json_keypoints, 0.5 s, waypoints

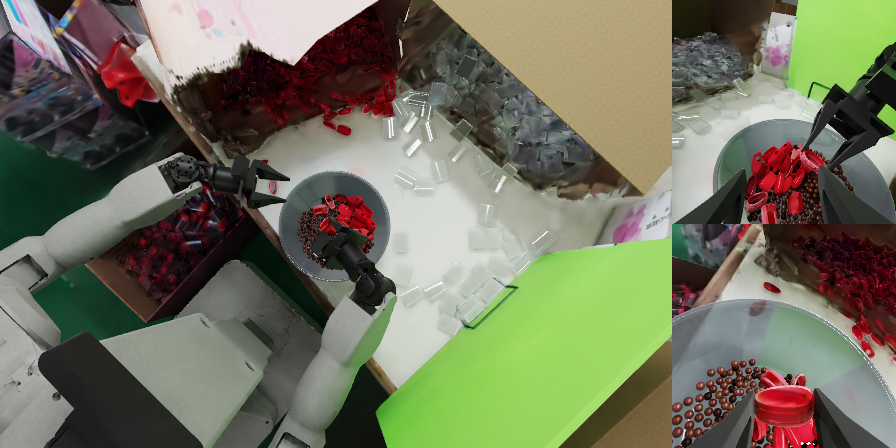R 446 29 141, 15 84 -52, 94 4 34, 39. L 437 151 213, 55 -83 -10, -81 -56 17, 49. Camera 385 -68 1225, 7 8 -99, 68 -74 -1
{"right": {"points": [427.7, -72.3, 202.8, 418.5, 27.5, 130.5, 473.9, 29.7, 150.6]}, "left": {"points": [370.7, 250.3, 225.4, 409.0, 131.6, 218.8, 464.9, 170.4, 206.8]}}

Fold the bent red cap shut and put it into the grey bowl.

{"right": {"points": [417.2, -31.9, 178.2, 405.9, 46.8, 85.1, 454.0, 47.4, 92.4]}, "left": {"points": [347.7, 261.1, 229.4, 394.1, 145.4, 222.4, 447.2, 188.0, 210.9]}}
